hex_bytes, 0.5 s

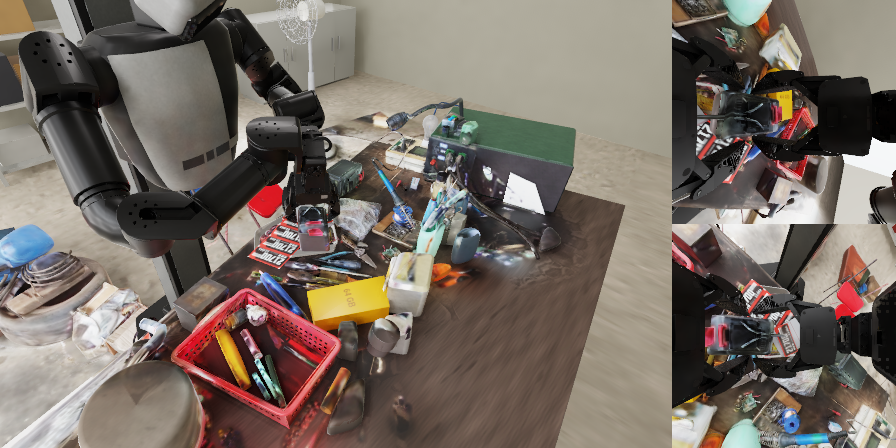R -57 594 785, -5 93 37, 99 0 13, 76. L -57 612 793, 10 62 -78, -99 0 -13, 92. Camera 733, 0 61 79, 100 -1 0

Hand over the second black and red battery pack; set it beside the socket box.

8008008008008008009F68077FB876800800800000
